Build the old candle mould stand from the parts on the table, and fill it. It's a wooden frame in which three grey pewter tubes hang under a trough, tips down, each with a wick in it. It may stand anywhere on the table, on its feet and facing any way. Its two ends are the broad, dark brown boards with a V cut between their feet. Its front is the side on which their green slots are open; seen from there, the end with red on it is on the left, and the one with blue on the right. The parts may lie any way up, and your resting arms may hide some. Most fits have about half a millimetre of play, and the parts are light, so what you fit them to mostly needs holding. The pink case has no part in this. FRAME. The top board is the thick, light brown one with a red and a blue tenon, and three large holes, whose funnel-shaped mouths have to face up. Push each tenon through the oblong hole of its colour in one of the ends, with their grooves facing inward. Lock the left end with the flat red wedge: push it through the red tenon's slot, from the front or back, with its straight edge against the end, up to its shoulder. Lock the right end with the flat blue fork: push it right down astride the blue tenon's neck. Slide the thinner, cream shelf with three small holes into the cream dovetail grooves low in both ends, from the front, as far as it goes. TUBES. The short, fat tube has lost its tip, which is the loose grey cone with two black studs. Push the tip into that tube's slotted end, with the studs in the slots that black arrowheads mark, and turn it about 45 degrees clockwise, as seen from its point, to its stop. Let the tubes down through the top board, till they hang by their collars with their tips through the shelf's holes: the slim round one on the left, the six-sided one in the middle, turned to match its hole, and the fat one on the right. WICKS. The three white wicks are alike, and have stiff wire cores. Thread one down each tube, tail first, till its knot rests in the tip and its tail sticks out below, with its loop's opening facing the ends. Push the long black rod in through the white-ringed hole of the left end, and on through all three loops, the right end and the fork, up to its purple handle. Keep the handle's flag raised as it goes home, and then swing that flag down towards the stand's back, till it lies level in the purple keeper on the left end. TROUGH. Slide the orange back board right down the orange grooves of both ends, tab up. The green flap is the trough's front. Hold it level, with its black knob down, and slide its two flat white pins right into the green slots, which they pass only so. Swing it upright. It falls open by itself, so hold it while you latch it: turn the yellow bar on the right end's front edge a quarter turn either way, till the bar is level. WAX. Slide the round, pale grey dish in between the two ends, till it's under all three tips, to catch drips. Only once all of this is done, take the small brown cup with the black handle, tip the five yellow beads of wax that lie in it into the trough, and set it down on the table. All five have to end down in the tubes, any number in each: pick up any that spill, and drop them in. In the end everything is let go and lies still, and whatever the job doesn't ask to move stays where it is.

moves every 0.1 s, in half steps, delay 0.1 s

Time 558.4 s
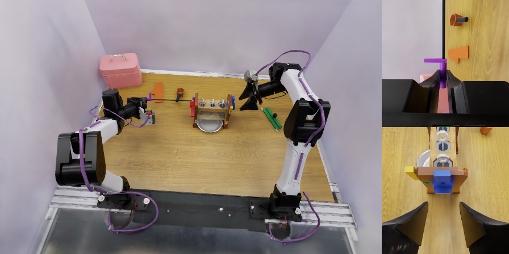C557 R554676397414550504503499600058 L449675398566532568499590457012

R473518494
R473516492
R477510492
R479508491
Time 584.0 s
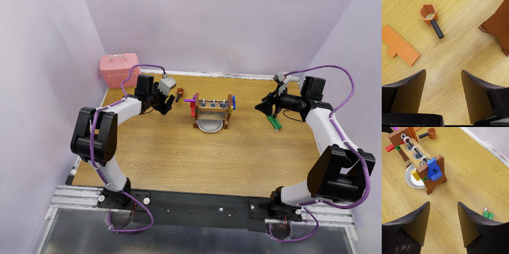C557 R570660385431538562567501574051 L469688405547560565574513434064

R512510521500508498500 L471474570545434479500
R511512519500506498500 L467484567543434479500
R509514517500506496500 L462494559540434477500
R507514514 L458498549540434477500
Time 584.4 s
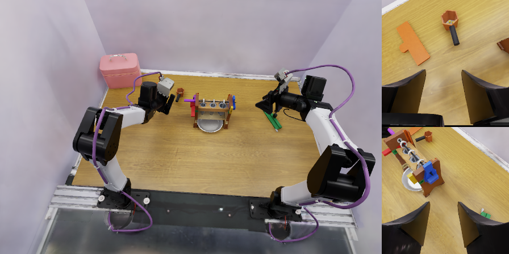C557 R571659387433537564569500572051 L467691410532549581588516456064

R505510508 L455490539540434473500
R500506502 L454480535544436471500
L452474528546436469500
R498502498 L449474522546436467500
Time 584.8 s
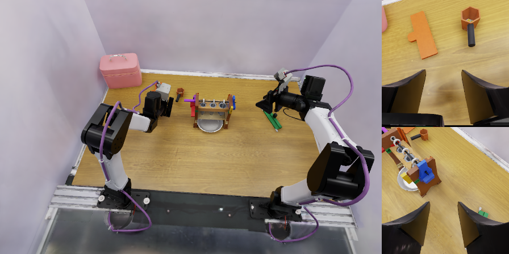C557 R572661389435538565570499571051 L463697411516541590596515476064

R496502498 L456476529540448471500
L463474539536460475500
L467472543531470480500
L473470540527476484500
